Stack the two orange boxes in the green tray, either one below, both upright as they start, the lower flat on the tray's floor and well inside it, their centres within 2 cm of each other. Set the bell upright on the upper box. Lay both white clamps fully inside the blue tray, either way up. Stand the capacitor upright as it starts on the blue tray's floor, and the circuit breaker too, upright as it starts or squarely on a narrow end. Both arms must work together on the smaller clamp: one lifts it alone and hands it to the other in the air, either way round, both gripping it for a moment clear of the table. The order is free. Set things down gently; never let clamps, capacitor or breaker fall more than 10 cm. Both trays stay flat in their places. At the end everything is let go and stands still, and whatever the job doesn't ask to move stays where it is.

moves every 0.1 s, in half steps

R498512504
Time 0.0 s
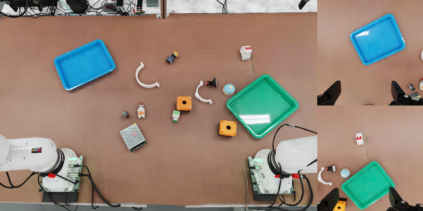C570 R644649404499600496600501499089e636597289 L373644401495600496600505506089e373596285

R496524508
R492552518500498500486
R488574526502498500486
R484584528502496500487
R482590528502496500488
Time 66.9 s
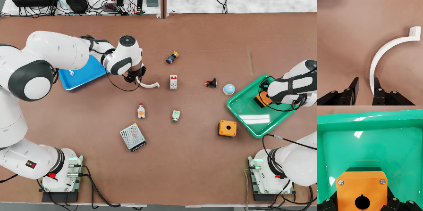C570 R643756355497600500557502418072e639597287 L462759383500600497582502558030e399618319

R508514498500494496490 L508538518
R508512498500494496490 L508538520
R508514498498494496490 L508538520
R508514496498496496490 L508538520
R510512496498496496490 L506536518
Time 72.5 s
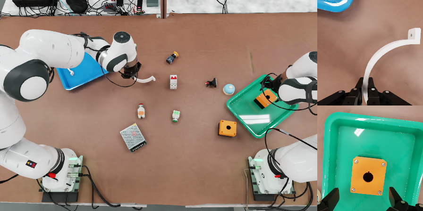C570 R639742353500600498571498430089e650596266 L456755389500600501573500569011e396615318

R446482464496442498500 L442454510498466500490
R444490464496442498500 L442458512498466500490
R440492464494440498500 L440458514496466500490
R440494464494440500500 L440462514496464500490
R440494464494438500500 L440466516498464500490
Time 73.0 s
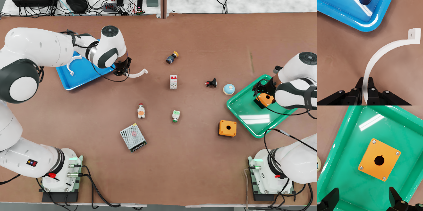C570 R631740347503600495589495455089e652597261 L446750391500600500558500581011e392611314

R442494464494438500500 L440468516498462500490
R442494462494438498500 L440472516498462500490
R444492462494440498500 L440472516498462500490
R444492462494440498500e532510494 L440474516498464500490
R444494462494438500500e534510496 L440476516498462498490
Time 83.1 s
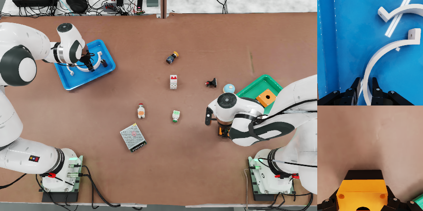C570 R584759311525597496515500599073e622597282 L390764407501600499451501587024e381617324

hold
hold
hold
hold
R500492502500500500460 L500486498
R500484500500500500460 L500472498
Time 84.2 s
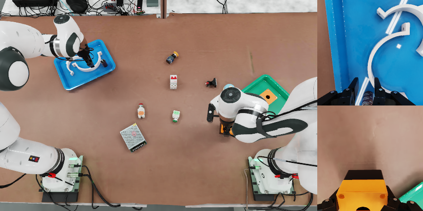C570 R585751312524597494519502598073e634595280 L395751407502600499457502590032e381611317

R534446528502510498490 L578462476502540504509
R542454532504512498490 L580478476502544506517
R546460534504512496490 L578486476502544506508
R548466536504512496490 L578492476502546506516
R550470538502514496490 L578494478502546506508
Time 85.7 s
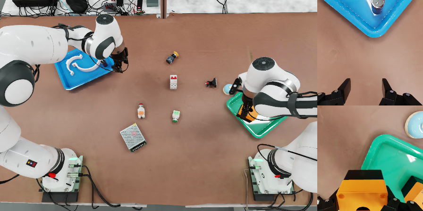C570 R607737330519597486550503586073e657598271 L446740395502600498540501592059e392609311

R558470550502510494490 L592514504504546504500
R558470550502510494490 L594514504504546504500
R560470550502510494490 L594514504502546504500
R560470550502510494490 L594514504502546506500
R562470550500510494490 L596514504502544506500
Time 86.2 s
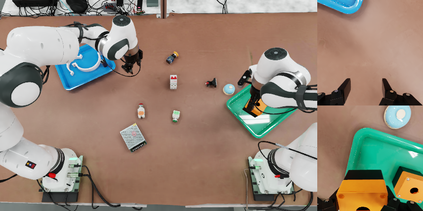C570 R615734336517597484560502580073e659598268 L463738391501600498565501576059e397612313

R562470548500510494490 L598514506504544504500
R562470548500510492490 L598514506504544504500
R562470548500510492490 L598516506504546504500
R564474548500512492490 L598516506504546504500
R566480548500512492490 L600516506504546504500
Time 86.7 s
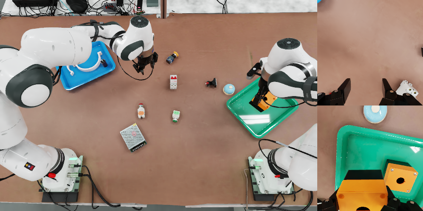C570 R623730342515597482569503573073e660599267 L481736388501600498584500555059e402616315

R566490548500512492490 L600516506504544504500
R568500546500510492490 L602518506504544504500
R568510546498510490490 L602526506504544504500
R568520550498510488490 L602534506504544502500
R568526552498508488490 L598548506504540502500
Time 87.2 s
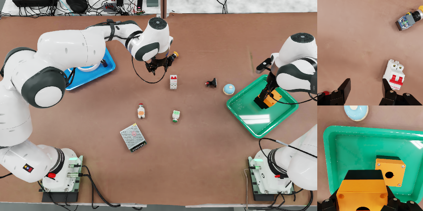C570 R631730347510598481576505564073e661599267 L498735385501600498596500529059e410623318

R564528552498506486490 L588556508504536502500
R556526548498504486490 L572556512504528504500
R546522544498504488490 L560552514504524504500
R538518540498504490490 L552546514504520504500
R534514538498502490490 L544540514504516502500
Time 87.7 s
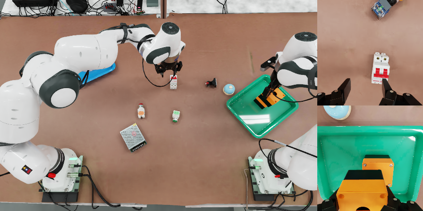C570 R638734351511597480580503560073e656598272 L509740383500600497599500512059e416631321

R532510536498500490490 L538536514506514502500
R528510534498500490490 L534534514506512502500
R526508532498500492490 L530534512506510504500
R524508530498498492490 L526532510506508504500
R524508530498498492490 L526532510506508504500
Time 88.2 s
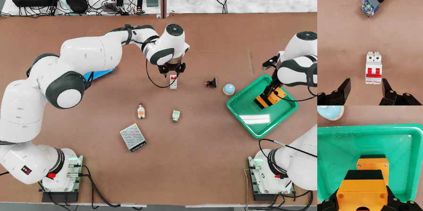C570 R640735352511597479582503557073e654597274 L513742383500600498600500506059e418635321

R524508532498498492490 L526534510506510502500
R522508530498498490490 L522532512504508502500
R520506528498496490490 L518530512504504502500
R516504528500494490490 L514528512504502504500
R514504526500494492490 L512526512506502504500
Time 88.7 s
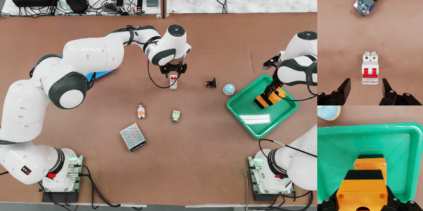C570 R641736353510597479583503556073e653597275 L515743383501600497600500503059e420637322

R514502526500494492490 L512526512506502504500
R514504524498494492490 L512526510506502502500
R514504520498496492490 L512524508
R510506514498498492490 L508518506
R508508506498498494490 L506510506
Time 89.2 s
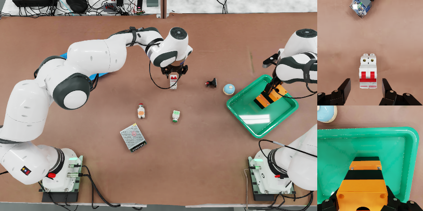C570 R642736356513597480582501558073e651597277 L516746384499600499600501500059e421639322

R504506500 L504500506
R502504498 L502496504
L500494502
R498496498 L498496498
R498496498 L498498498
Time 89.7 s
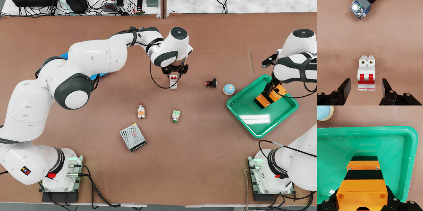C570 R643737356515597479581500559073e648596280 L517746385500600500600500502059e422641323

R498496498 L496498496
R498496496 L496498496
R498496496 L496498498
R496496496 L494498498
R496496498 L494498498
R496506498 L494520496
R494514498500498502490 L494536496
R494518498 L496542498
R496520496 L498546500
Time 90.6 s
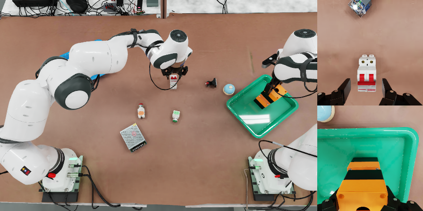C570 R643737357514597480581501559073e648596280 L516749384500600500600500502059e422641323

R498520496 L500544504
R498520496 L502540506
R500518498 L502536506
R500518498 L504532506
R502518498 L504530506
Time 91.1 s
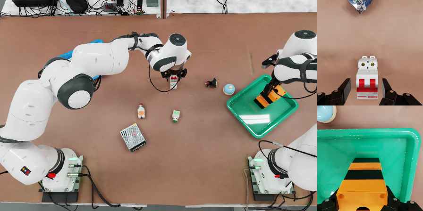C570 R642738356512597480581502559073e648597280 L516755384500600499600500502059e422643323

R502518498 L504528506
R504518498 L504528506
R504518498498498494490 L504524506
R504516500498498494490 L506518506
R504512500 L506514506
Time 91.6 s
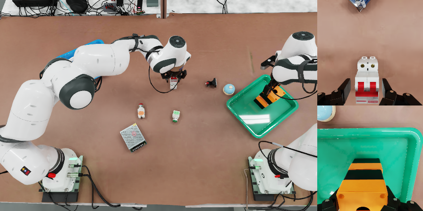C570 R642740356514597480581501559073e647596281 L516758383500600499600500501059e423644324

R504506502 L506510508
R504502502 L504510508
R502496504 L504510508
R500494504 L506508508
R500494504 L506506506
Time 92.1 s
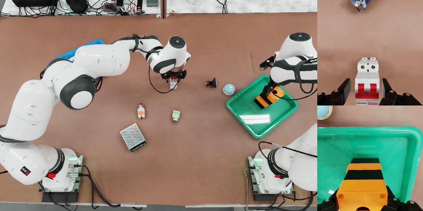C570 R643741356516597479580500560073e644596283 L515759384499600500600501502059e423645324

R500494502 L506504506
R498496500 L504502504
R498496498
R498496498
R498496496
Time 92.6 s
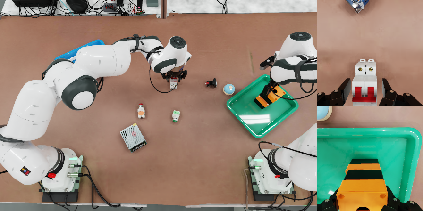C570 R643741356516597480580500560073e644596283 L516759385500600500600500502059e423646324

R498496496
R498496496
R498496496
R498496496
R498496496
R498496498
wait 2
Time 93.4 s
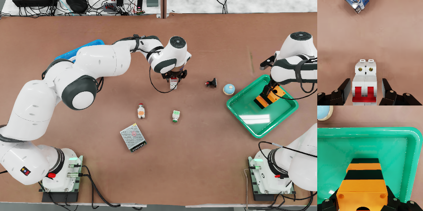C570 R643740356515597479580500560073e645596283 L516759385500600500600500502059e423646324

hold
hold
hold
hold
hold
R502502498500500500516 L500498498500500502460
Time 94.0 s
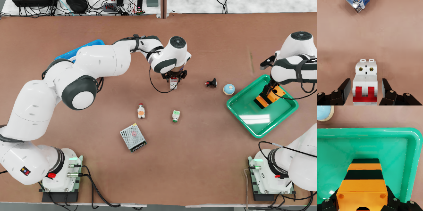C570 R642740356515597479580501559073e645596282 L516759384499600500600501502058e423646324

R502502500500500500516 L500498498500500502460
R502502500500500500516 L500498500500500500460
R502502500500500500513 L502498502500500500460
L500498502500500500463
L500498502500500500463
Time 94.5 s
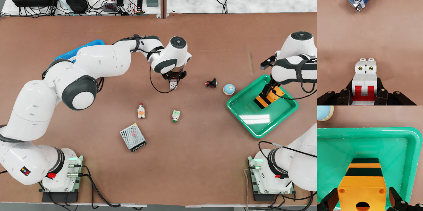C570 R643740356515597479580501559089e646596282 L516759384499600500600501502037e424646324

L502498502500500500463
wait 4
R500496500 L500488502
R500492500 L500474500
R500480500 L488452504
R500468500 L476434506
R498456500 L450426510
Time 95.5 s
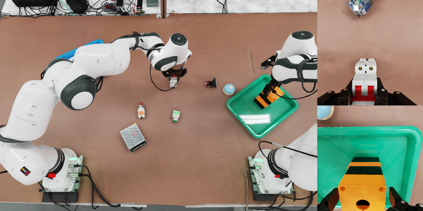C570 R643739356514597479581501559089e646596282 L516756386499600501600501502037e423645324

R498448502 L426426512
R498446504 L412434510
R496448504 L400446504494504498490
R494450506504502496500 L398454498494504498490
R484456508506504496500 L400468494494504496490
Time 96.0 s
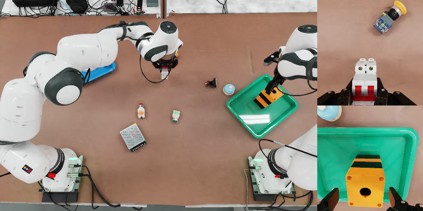C570 R642732356512597478580503560089e652597276 L503744393497600503600503503037e416635324

R478462510508504494500 L402476494494504494490
R472474512508504494500 L402484494494504494490
R468482514510504494500 L402488496494504492490
R468488514508504494500 L404490496494504492490
R464494516510506496500 L404490498494504492490
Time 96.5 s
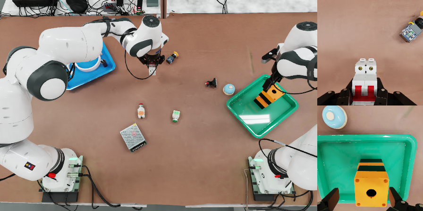C570 R637728358512598481580501559089e654597273 L484742399496600502600504503037e406626323

R458498518510506496500 L404488498496504492490
R454502520510506498500 L408488498496504492490
R452508518510506500500 L408486498496504492490
R450514518510506500500 L408486498496504494490
R450518516508506500500 L410486500496504494490
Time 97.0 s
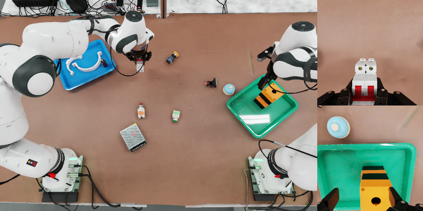C570 R632728360512598486581499559089e653597274 L468742404496600501600504502037e398622323

R450524514506506500500 L410486500498504492490
R452530514506508500500 L408488502498504492490
R456532516506508498500 L408488502498502492490
R458536516506508498500 L406488502498502494490
R460538516506508496500 L406488504500502494490
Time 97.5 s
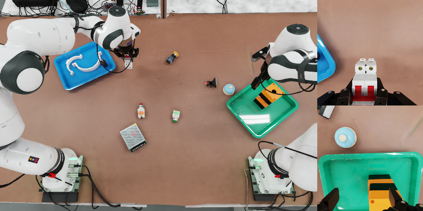C570 R624730362508599490582500557089e651597276 L450741409496600500600504501038e391618323

R460538518504506496500 L410488504500504494490
R460540518504506496495 L408488504500504492490
R462540518504506496495 L408488504500502492490
R464540518506506496495 L408488506500502494490
R464540518506508498500 L408488506500502494490
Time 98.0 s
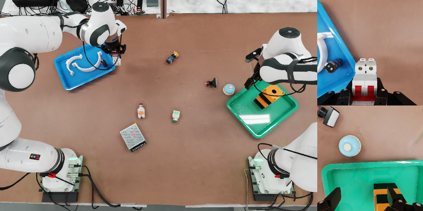C570 R618735364506600492583499556084e645596281 L432740415496600500600504500038e385616322

R464540518506508498500 L410488506500502494490
R464538518504508498500 L414488506500502492490
R466538518504506498500 L412490506500502492490
R466540518504504498500 L410492506500502492490
R468538520504504498500 L414492506502502494490
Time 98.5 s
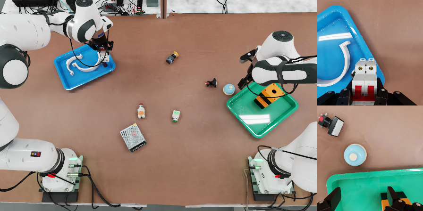C570 R611739366503600494585501553084e639596285 L415739420496600499600504500038e379615322

R470538522506502498500 L414494508502502494490
R470538524506502498500 L414494508502504494490
R470538524506502496500 L416496508502504494490
R470538524504502496500 L420508508502502492490
R470538524504502496500 L424518510502502492490
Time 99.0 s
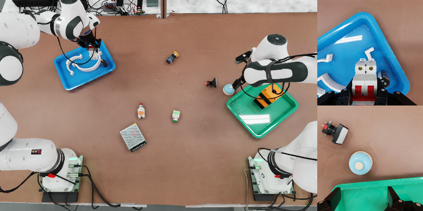C570 R605743368500600496586502551084e631597288 L397740424496600499600504499038e374615323

R470536526504500496500 L434536510502502492490
R472534526506500496500 L448548508500502492490
R476532524506500494500 L462554506500502492490
R480528520504500494500 L474552506500502492490
R482526518504500496500 L480542508502502492490
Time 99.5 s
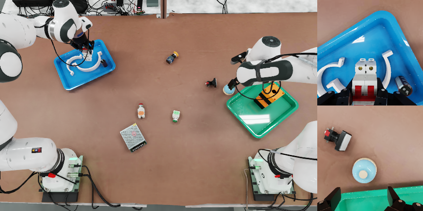C570 R601746369499600497586502551084e625598291 L387746426496600499600504499038e371617325

R486522518 L488528508502502492490
R488520516 L490522510502502494490
R490520516504500494500 L492518510502502494490
R490518514504500494500 L492518510502502494490
R490518514 L492522508502502494490
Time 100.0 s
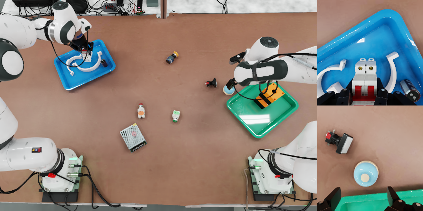C570 R600748370498600498586503551084e622599292 L385750426497600498600503499038e370619327

R488520514 L492524508502502494490
R488520514 L492524508504502494490
R490520514 L494518508504502494490
R494518514 L496512506502502494490
R496516514 L498508504502504494490
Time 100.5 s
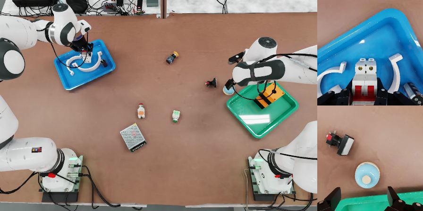C570 R598748370498600498586502550084e620599293 L384753427497600499600503499038e370621329

R496516514 L498504504502504494490
R496516512 L500504504502502494490
R498514510 L500504504
R498512508 L502506502
R498506504 L504506500
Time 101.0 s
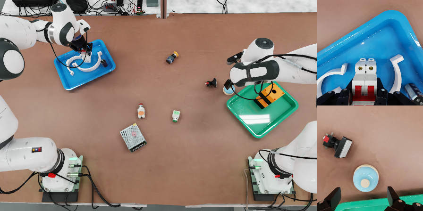C570 R598750372500600499586500551084e617600294 L383753428498600499600502498038e369621329

L506504498
L506502498
R500496498 L506498496
R500494498 L504498496
R500496498 L502498498
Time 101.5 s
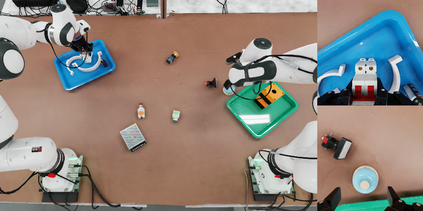C570 R598751372502600499586499551084e616601294 L384754428500600500600500498038e369621329

R500496498
R500496498
R500496498
R500496498
R500496498
R500496498
R500496496
R500496496
R498506496 L500510496
R498516496500500504500 L500522496
R500538496 L500522496
R502556496 L500520500
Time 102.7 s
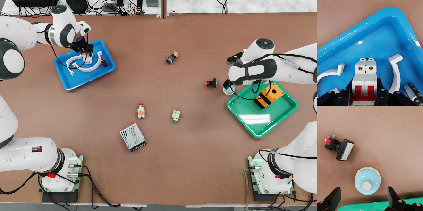C570 R597751372498600499587502550084e616601294 L384755427500600499600500498038e369621329

R508566498 L500516502
R512562500498498492500 L498512504
R512560502498496490500 L498510504
R508554506498496490500 L498508504
R506548510500498492500 L498508504
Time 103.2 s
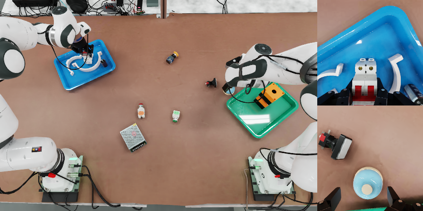C570 R597758371497600499587503550084e611604298 L384756427500600499600500498038e369622330

R506546510500498494500 L498508504
R506546510500498494500 L498508504
R506544508498498494500 L498508504
R506544508498498494500 L496506504
R504542508498496494500 L496502504
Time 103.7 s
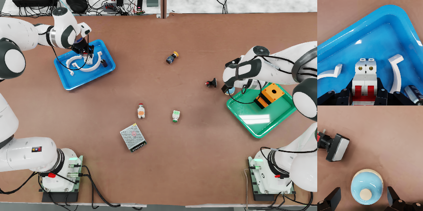C570 R597761371497600499587503549084e608606301 L384758427501600499600499498038e369623330

R504536508498496494500 L496500504
R504532506498496494500 L496498504
R504528506500498494500 L496498504
R504526504500498494500 L498498504
R504526504 L500498504
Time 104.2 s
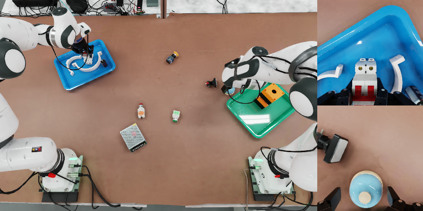C570 R597763372498600500587502550084e607607302 L384758427500600500600499499038e369623330

R504526502498498494500
R504524504
R504518506
R502510506
R500502504
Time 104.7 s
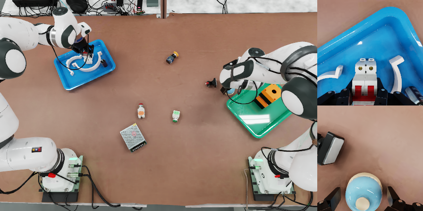C570 R598767372501600499586500551084e604609304 L384757427500600500600500498038e369623330

hold
R498492498
R498492496
R498494496
R498494496
R498494496
R498494496
R498494496
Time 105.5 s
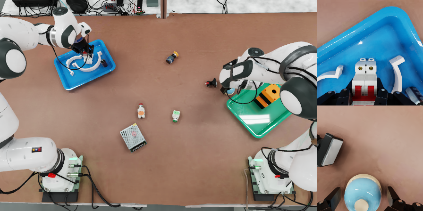C570 R598767373501600499586500551084e603610304 L384758427500600500600500498038e369623331

R498494496
R498494496500500502480 L500500500500500500519
R500494494500500502480 L500500500500500500519
R500496494500500502480 L500500500500500500519
R502498492500500502495 L500500498500500500511
